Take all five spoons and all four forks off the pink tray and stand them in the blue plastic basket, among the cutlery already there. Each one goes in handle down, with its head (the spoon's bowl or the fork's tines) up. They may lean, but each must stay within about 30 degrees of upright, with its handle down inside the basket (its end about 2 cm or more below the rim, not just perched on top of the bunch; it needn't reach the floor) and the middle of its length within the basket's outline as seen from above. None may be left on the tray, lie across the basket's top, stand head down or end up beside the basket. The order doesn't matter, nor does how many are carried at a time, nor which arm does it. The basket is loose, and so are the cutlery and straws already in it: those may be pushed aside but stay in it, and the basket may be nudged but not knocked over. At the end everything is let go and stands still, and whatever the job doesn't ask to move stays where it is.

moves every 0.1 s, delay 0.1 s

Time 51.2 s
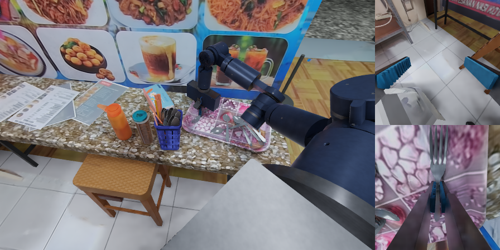C549 R517667409499600502425498566007e569600365 L336712256449566555575503566091e422638165 E458550

hold
hold
R500498500500499499509
R500496501499498499509
R494492493
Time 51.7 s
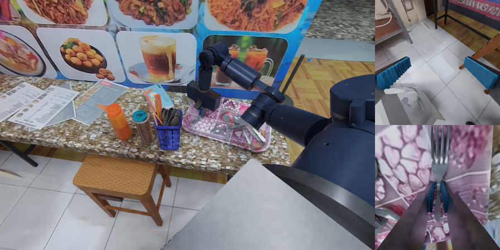C549 R518667409500600501424499565013e569600365 L336712256449566555575503566091e422638165 E458550

R487488486
R485487483
R486487484
R487488485
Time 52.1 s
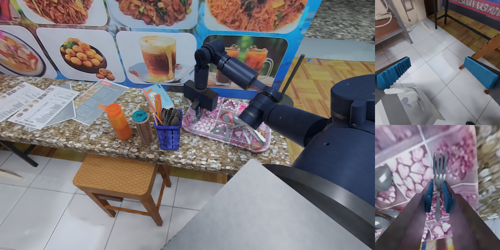C549 R514663404500600500424500565015e567600365 L336712256449566555575503566091e422638165 E458550

R488488486
R490490489
R492493491
R495496495
